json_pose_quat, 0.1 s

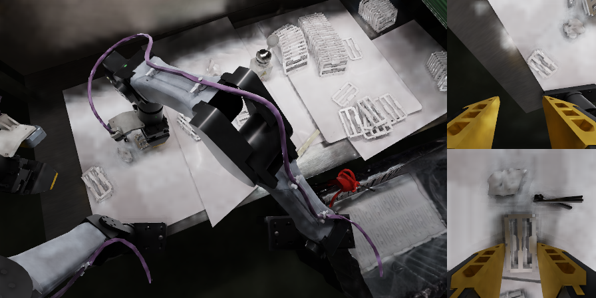R 273 186 23, -18 29 -94, 87 49 -1, 43. L 136 389 133, -1 0 -100, -18 -98 0, 60. Camera 55 -13 573, 29 -1 -96, -3 -100 0
{"right": {"position": [0.273, 0.186, 0.023], "rotation": [0.150, -0.498, -0.850, -0.080], "gripper": 0.043}, "left": {"position": [0.136, 0.389, 0.133], "rotation": [0.001, 0.996, -0.088, -0.005], "gripper": 0.060}}

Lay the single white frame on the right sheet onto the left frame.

{"right": {"position": [0.275, 0.185, 0.021], "rotation": [0.148, -0.497, -0.851, -0.082], "gripper": 0.038}, "left": {"position": [0.137, 0.389, 0.133], "rotation": [0.000, 0.996, -0.087, -0.004]}}
